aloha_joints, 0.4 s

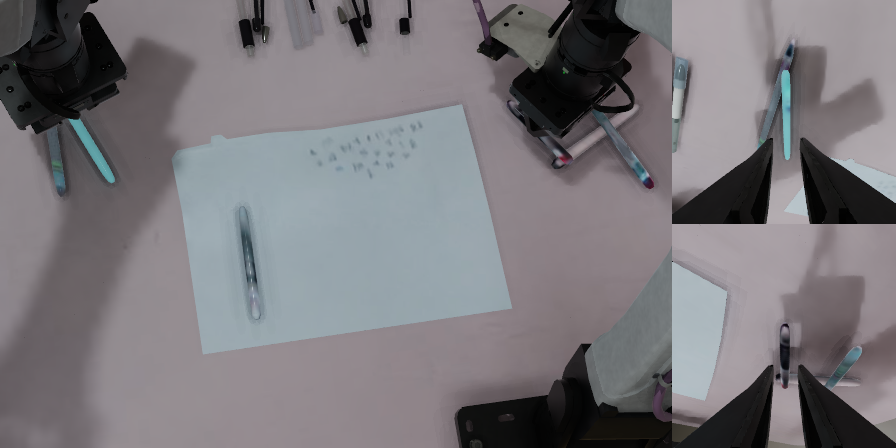R joints -7 110 66 -50 3 -41, 307 -357 36, -8 -5 -100, 56 -83 -1, 24. L joints -31 123 91 -57 -2 -55, 353 106 55, 4 2 -100, 41 -91 0, 27. Camera -1 2 851, 26 -15 -95, -14 -98 12
[-0.541, 2.148, 1.584, -0.988, -0.037, -0.967, 0.30, -0.128, 1.923, 1.157, -0.880, 0.057, -0.719, 0.27]

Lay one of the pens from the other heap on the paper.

[-0.541, 2.146, 1.584, -0.988, -0.037, -0.967, 0.30, -0.128, 1.962, 1.113, -0.801, 0.057, -0.710, 0.28]
